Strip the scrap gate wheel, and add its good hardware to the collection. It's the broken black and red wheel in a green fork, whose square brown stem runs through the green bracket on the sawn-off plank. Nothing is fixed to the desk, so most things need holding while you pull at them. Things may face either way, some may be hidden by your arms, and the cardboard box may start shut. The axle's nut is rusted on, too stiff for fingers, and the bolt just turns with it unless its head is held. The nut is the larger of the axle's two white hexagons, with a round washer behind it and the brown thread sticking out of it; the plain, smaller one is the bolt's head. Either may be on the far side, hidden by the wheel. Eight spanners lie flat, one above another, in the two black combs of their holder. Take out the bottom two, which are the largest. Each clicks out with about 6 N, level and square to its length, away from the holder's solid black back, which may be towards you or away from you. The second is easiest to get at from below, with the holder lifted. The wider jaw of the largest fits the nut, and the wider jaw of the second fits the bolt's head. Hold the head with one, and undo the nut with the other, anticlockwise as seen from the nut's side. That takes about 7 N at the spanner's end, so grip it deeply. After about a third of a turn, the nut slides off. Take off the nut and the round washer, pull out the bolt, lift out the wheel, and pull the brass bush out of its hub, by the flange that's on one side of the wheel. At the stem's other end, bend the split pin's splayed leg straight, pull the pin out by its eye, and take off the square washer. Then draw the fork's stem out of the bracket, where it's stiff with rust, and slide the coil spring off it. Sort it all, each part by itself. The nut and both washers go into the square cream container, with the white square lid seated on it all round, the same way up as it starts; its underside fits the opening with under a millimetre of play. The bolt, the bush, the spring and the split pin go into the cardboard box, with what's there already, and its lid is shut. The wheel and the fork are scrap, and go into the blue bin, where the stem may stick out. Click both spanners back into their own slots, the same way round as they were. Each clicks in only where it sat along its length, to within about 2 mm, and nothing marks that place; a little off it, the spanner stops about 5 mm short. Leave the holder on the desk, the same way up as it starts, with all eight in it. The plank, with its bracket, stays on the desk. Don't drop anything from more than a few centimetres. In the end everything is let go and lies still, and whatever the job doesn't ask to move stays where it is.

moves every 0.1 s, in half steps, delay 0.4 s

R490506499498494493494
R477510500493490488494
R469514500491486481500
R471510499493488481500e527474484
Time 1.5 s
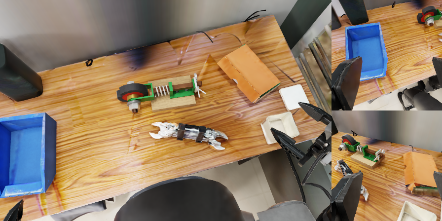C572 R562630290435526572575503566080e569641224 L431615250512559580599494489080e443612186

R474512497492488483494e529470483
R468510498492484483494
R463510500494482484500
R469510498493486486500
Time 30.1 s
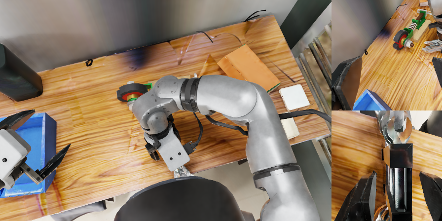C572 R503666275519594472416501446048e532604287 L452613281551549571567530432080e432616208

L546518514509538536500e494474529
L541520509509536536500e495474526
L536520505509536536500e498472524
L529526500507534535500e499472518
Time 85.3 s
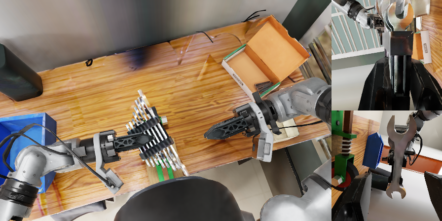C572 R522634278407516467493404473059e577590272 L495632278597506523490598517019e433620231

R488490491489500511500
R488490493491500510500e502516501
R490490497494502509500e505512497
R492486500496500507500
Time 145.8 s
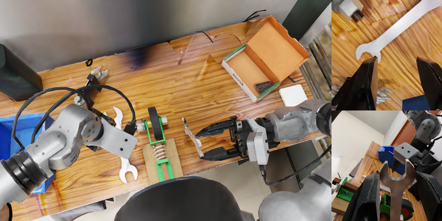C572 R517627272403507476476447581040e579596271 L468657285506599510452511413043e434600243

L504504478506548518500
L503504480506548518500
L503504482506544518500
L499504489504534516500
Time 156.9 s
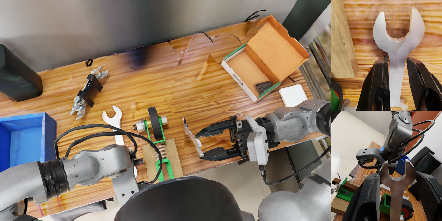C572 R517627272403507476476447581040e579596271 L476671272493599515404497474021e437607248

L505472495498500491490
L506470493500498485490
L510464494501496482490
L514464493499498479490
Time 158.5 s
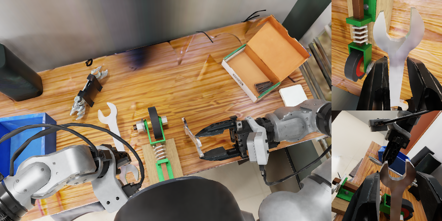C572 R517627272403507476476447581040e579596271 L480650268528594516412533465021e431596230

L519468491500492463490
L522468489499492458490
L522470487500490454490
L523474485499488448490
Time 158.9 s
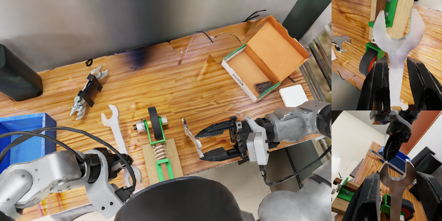C572 R517627272403507475475447581040e579596271 L482644266545587518421549462021e430595224

L523480485498488446490
L521488485499488448490
L520494487499488448490
R492500500 L518496486499488448490
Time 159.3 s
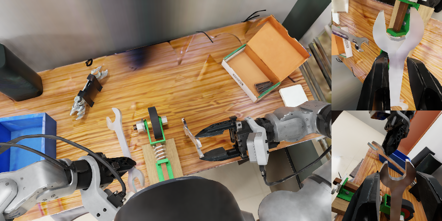C572 R517627272403507475475447581040e580596271 L485640265563575522436565459021e431595219

R486500496 L518498486499488448490
R481500495 L516496486500490454490
R477498494 L513496489500490461490
R477498494 L511496490499492467490
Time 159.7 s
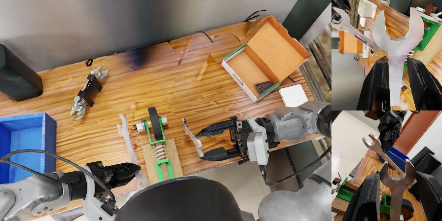C572 R517627272403507476476447581040e580596271 L488638262580554526460581456021e431596216

R481498493 L508496494497492472490
R483498493 L505496495498492477490
R483498493 L505496495498492477490
R483498493 L508498494498494477490
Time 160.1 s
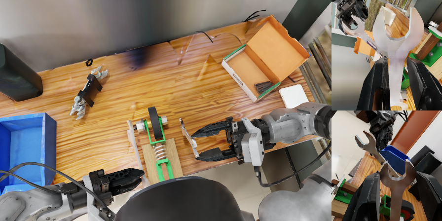C572 R514628272403508477476447582040e579596271 L491638260589533531483588455021e430598217

R485498494 L507498496497494479490
R485498494 L505498495497494479490
R487498494 L503496497496494482490
R487498494e502506499 L501496496497494487490
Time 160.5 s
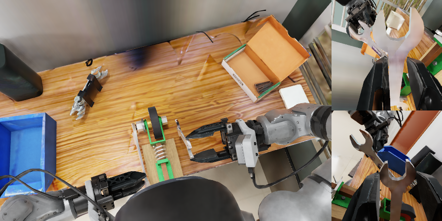C572 R512628271403508477477447582040e579597271 L492638259592522533495589456021e430600218

R488496493e502506499 L501496498496496491490
R485496494 L501498496496496493490
R485494496 L503498497496496493490
R485498496 L501498496496496493490
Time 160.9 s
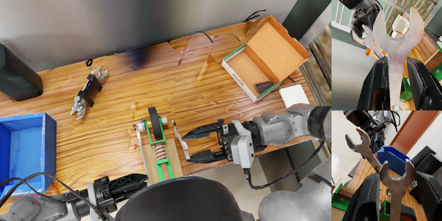C572 R510628271403508477476447582040e579597272 L493638258593514535503590456021e429602220

R485496494 L502496499496498493490
R485496494 L503494497496498493490
R489496495 L503494497496498493490
R491494495 L501494498496496493490
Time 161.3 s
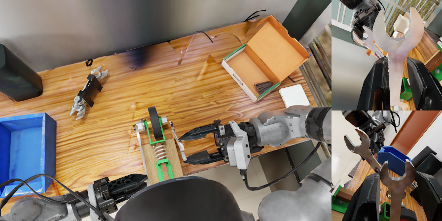C572 R508628270403508477476447582040e579598272 L492639258592513536505590456021e429603220

R493494496 L501496498496496493490
R495494495 L501496498495498495490
R495496495 L501496498495498495490
R495496495 L501496496495498495490
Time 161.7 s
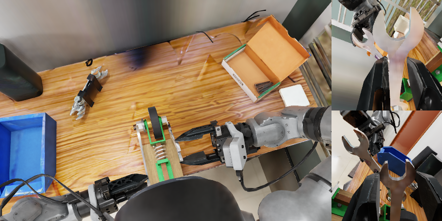C572 R507628270403508477476447582040e578598272 L493639258593512536506590456021e429603220

R497496495 L501496498495498495490
R497496495 L501496498495498495490
R497496495 L501496498495498495490
R497496495 L501496498497498495490
R497496495 L501496498497498495490
R497496495 L501496498497498495490
R497496495 L501496498497498495490
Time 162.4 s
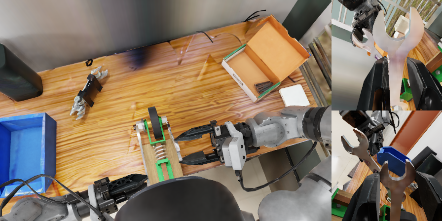C572 R507628270403508477477447582040e578598272 L493638258593511536506590456021e429603220

R497496495 L501496498497498495490
R499498498
hold
hold
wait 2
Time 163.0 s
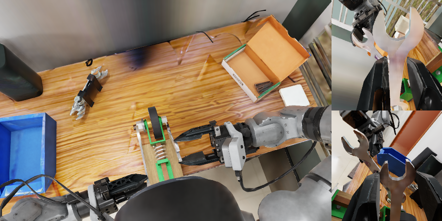C572 R506628270403507477476447582040e578598272 L493638258593511536507590456021e429603220

hold
hold
R504504501501500504490 L503506503
R507506504504500509490 L504512507501496498490
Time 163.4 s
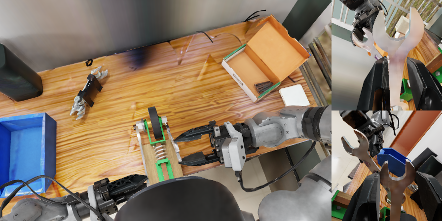C572 R506628270403507476476447581040e578598273 L493638258593510536508589455021e429603220

R507508506502500507490 L502514509
R504506507 L497514510
R499508510 L497512510
R499512512 L497514510
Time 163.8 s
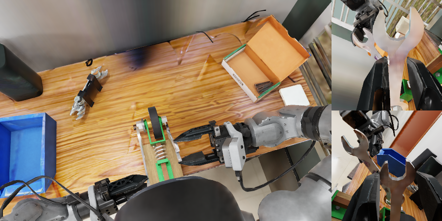C572 R506628270403506476477446581040e578598273 L493638258593509536509589455021e429603220

R498514516 L496516514
R497512518 L494516513
R498508514 L495512509
R499508512 L495514511
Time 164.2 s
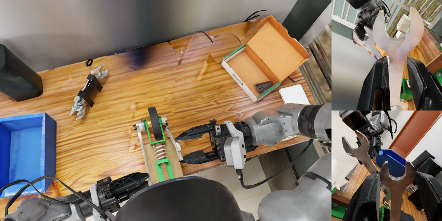C572 R507629271403504475477444580040e577601274 L493640259592508538511588455021e429605221

R499508512 L495514511
R499508512 L495516511
R499508512 L495514511
R499508512 L495512511
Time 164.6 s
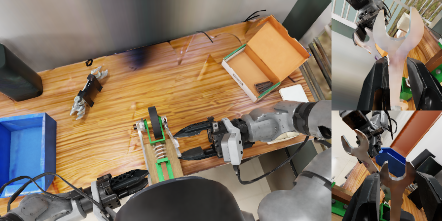C572 R506631273403504475477444580040e576602275 L493641261592507538512588455021e429607223

R499508512 L494512513
R499506510 L494512513
R499510512 L494514515
R499512512 L494514515
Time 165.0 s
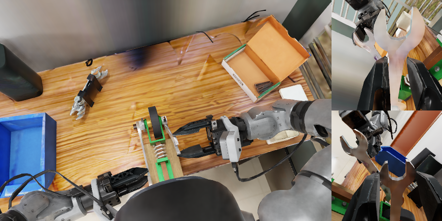C572 R506632274403504475477444580039e575604276 L493643262592507538512588455021e429608224

R501514513 L493514517
R501514511 L494512515
R500514508 L491514516
R500516508 L491514516
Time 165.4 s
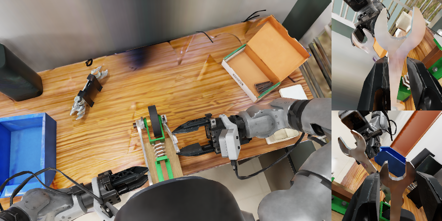C572 R506633275403503475478444580039e574605277 L493644263593507537512588454020e430609226

R500516508 L491516518503498505490
R501516504 L491514516503498505490
R501516502 L492512514503498505490
R502516501 L493510511504498507490
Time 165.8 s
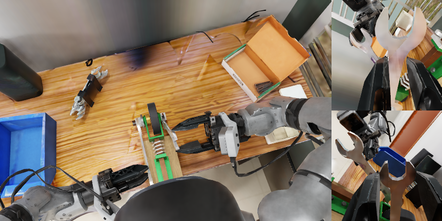C572 R505633276403502475478444580039e573605277 L492645264593506537512588454020e430610227

R502516501 L495510509504498507490
R502516501 L495510509504498507490
R502516501 L494510509504498507490
R502516501 L494510509504498507490
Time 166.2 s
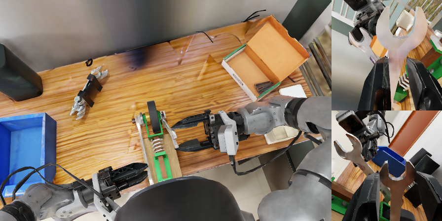C572 R505633277403501476479444580039e573606278 L492645265593505537513588454020e430611228

R502516499 L494510509504498507490
R502516499 L494510509504498507490
R502516499 L494510509502498507490
R502516499500502494490 L494508509502498507490
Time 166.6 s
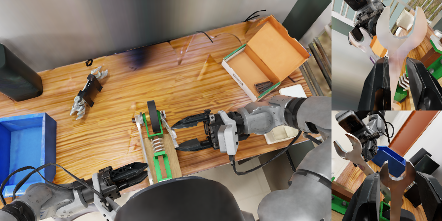C572 R505633277403501476479444580039e572606278 L492645265593505537513588454020e430611228

R502516499500502494490 L495508509502498507490
R502516499500502494490 L495508509502496507490
R502514499 L494508509502496507490
R502514499500500494490 L494508509502496507490
R502514499 L494508509502498507490
R502514499 L494508509502498507490
R502514499 L494508509502498507490
R502514499 L494508509502498507490
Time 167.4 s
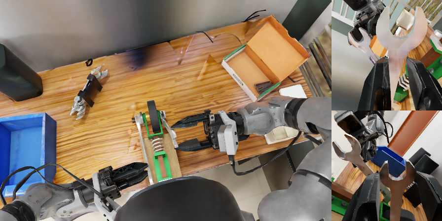C572 R505633278403501477480444580039e573606278 L492645265593505537513588454020e430611228

R502514499 L494508509502498507490
R502514499 L494508509502498507490
R502514499 L496508507503498505490
R502514499 L497506505
R502514499 L497506505
R502512499 L497506505
R502512499 L497506505
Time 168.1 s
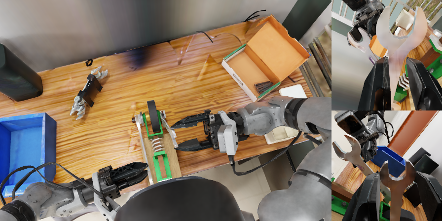C572 R505633278403501477480444580039e573606278 L492645265593506536512588454020e430611228

R499508504499504496490 L495500495
R495504509499506496490 L496492484504502501490
R495504509501506496490 L496492482
R494502513499508498490 L501482482499506498490
R495500519497508497490 L504470478494508492490
R495502519497508497490 L508470479494508492490
R495502517497508497490 L506466491489504489490
R496502515497506497490 L506464502482504489490
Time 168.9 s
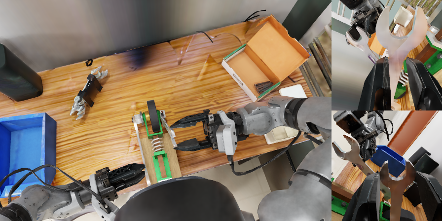C572 R504633278403501477480444580039e573606278 L491646264592509538509589456020e430610226

R498502516497506497490 L502458507478502488490
R497504518497506497490 L502460507476502489490
R498504514497506497490 L501470504482502491490
R498506514497504497490 L502470507482502489490
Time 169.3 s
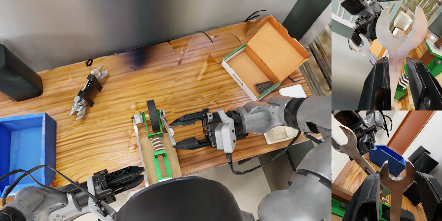C572 R504632279402502478481446582039e572605278 L490642263593509535510587451020e429607225

R498504514497504497490 L501470511480502489490
R498506516497504497490 L499464518478500490490
R498506516497506497490 L499464518476500489490
R498506514497506497490 L499470512482500489490
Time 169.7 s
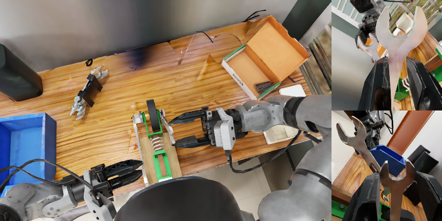C572 R503632279402501478481448583039e572605278 L490638265593511534512580441020e429605225

R498506514497506495490 L499472512482502489490
R498508514497504495490 L498472516482502491490
R498508516497504495490 L498466524480502489490
R500508516497506495490e503506497 L498466522478502488490
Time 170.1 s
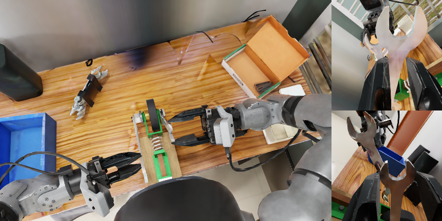C572 R503631280402501478481449584039e571605279 L489634269593513533514572432020e430603226

R500508515497506495490e505506495 L500472516484500490490
R497506520493506494490 L499474518484500490490
R497508526489506493490 L501474521482502491490
R496508530488508493490 L500470523482502489490
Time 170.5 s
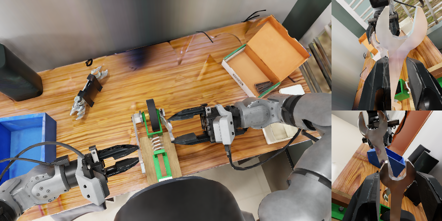C572 R503631281403501478480451585039e571605279 L488631272594514532516563424020e430602227

R496508532484506491490 L500478516489500493490
R495508536480506489490 L503486505495500495490
R496508538476506489490 L506488500
R496510538474508489490 L507486498503504495490
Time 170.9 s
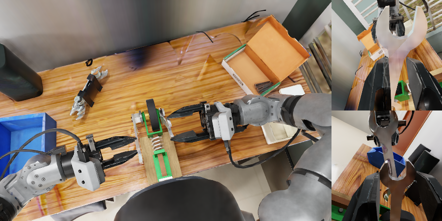C572 R503630282403500477479454587039e570605279 L488628276594515530518553417020e430601228

R498512532478508488490e502502499 L504486499505504495490
R499514529480506489490e505500497 L504486499505504495490
R497514528480506489490 L504486499505502495490
R499514529478506488490 L507488498505502497490
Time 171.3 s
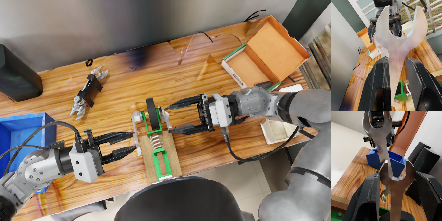C572 R502628287403499476478463590040e568604281 L487627277594515531520547414020e430600228

R497516526481506487490 L507488498505502497490
R498518524481506487490 L507488498505502497490
R498518522483506487490 L505488497505504497490
R501518521483506487490 L505488497507504498490
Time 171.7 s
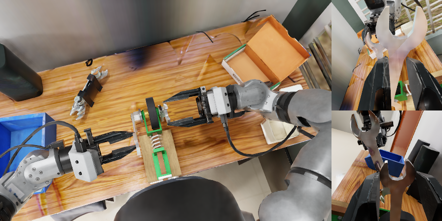C572 R501627290403499477478472593039e568604281 L487627277594515530520548414020e430600228

R501520519483504487490 L505488497507504498490
R501520519482504489490 L504486499507502496490
R501520519484504490490 L507486498505502495490
R501522519487504488490 L507486498505504497490
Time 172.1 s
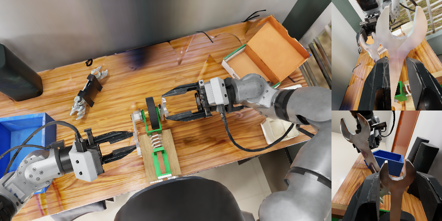C572 R500626293403499477478479595040e568603281 L487627277594515531520547414020e430600228

R500522516485504488490 L507488498505504497490
R500522516485504488490 L507488498505504497490
R501522519483504487490 L507486498505502495490
R501522519483504487490 L507486498505502495490
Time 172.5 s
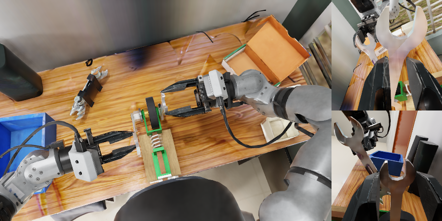C572 R500626295403499477478485596040e567603282 L487627278594515531521547414020e430600228

R502522517483504487490e505510495 L507486498505502495490
R503522513487504488490e508512494 L505488497505504497490
R502522509490504489490 L505488497505504497490
R503524505494502490490 L505490497505504497490
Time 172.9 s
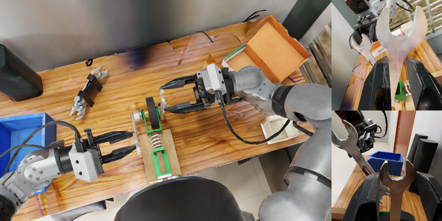C572 R499625297403499477477490597040e567603282 L487627277594515531520547414020e430600228

R505524503494502490490 L504490499505502497490
R505524503494502490490 L504490499
R505524503494504490490 L504490499
R505524503494504490490 L504492499
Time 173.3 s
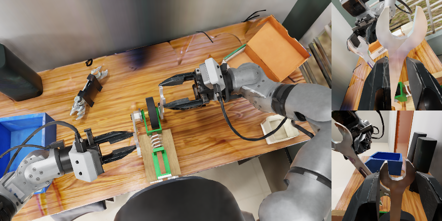C572 R499625299403499478478495597040e567604282 L487627277594515530520548414020e430600228

R503526503494504490490 L504492499
R503524503494504490490 L504492499
R505524503494504490490 L505492497
R505524503494504490490 L505492497
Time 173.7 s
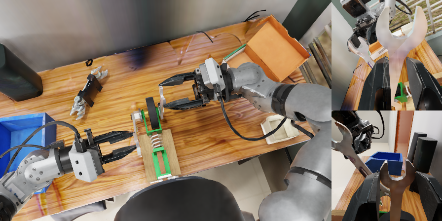C572 R499625299403499477477495597040e567604282 L487627277594514530520548415020e430600228

R505524503494504490490 L503492497
R505524503494504490490 L503494497
R505524503494504490490 L502494499
R505524503494504490490 L502494499
R505524503494502490490 L502494499
R505524503494502490490 L502494499
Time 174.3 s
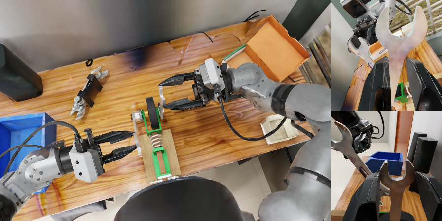C572 R499625299403499477478495597039e567604282 L487626277594514530520548415020e430600228

R505524503494504490490 L502494499
R505524505494504490490 L502494499
R505524505494504490490 L502494499
R505524505494504490490 L502494499
R505524505494504490490 L502496499
R505524503494504490490
R505524503494504490490
R504522507492504492490 L497496510496502499490
R503520511492504492490 L494492521490502497490
R502518515489504493490 L491488535485500496490
R502518515489504493490 L488492538483496495490
R500518516489504493490 L488494536481496495490
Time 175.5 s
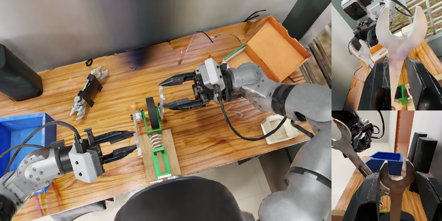C572 R499625299403499477477494597040e567604282 L488626277595513530520549415020e430600229

R500518516489504493490 L486494536480498497490
R500516516489504493490e505516495 L486490538480498497490
R500516516489504493490e505518495 L486490538480498497490
R500514515492502492490 L488490536481496495490
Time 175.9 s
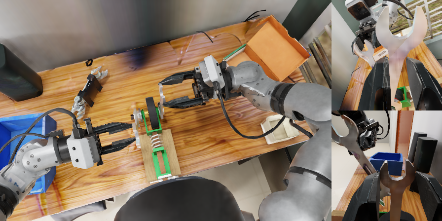C572 R499625300403498477477497597040e567604282 L487624281595513527519542411020e431600232

R500516515490502489490 L488490536481496495490
R500516515490504491490 L488488538481498495490
R502516515488504491490 L487488540478498496490
R502516515488504491490 L487486540479498494490
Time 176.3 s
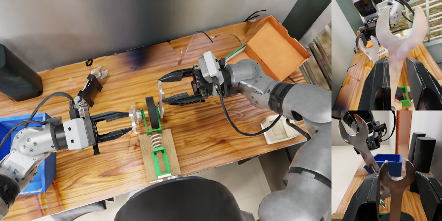C572 R498625301403497477477501597039e567606282 L486623287596513525520530407020e431599235

R501516513492504492490e505514495 L490488530485496496490
R502516515490504491490e505516495 L490490530485498496490
R501516513490502491490 L489490532485498496490
R500516515488502491490 L488490536483498495490
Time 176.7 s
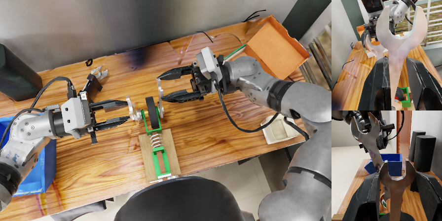C572 R498625303403498477477505597040e566606282 L485622292596514523521517404020e433599239

R500516515490502491490 L487488534485496496490
R500516515488504491490 L488488530486498496490
R501516511492504492490 L492488523490498497490
R502518515488504491490e499514498 L494488515
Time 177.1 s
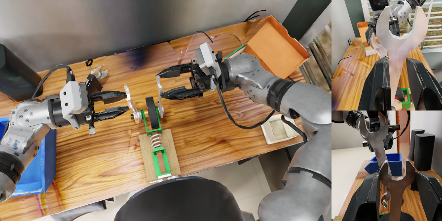C572 R497625305403498477477509597039e566608282 L484622297597514522522506403020e434599242

R501518519484502491490e496518499 L494486509
R499518518486502490490 L496488507e497508495
R500518516486502490490 L496488507e497510495
R500520515488502491490 L497490505
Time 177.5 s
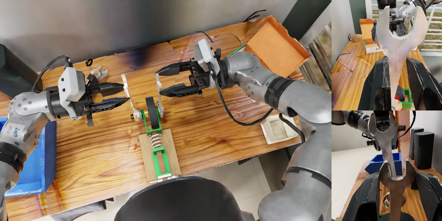C572 R497625306403498477477513596039e565608282 L482622301597514522523497403020e435600245

R500520516486502490490 L495488505505498503490
R501520513488504491490 L495492505
R501520511488504491490 L495494503
R501520511488502491490e497516497 L497494503
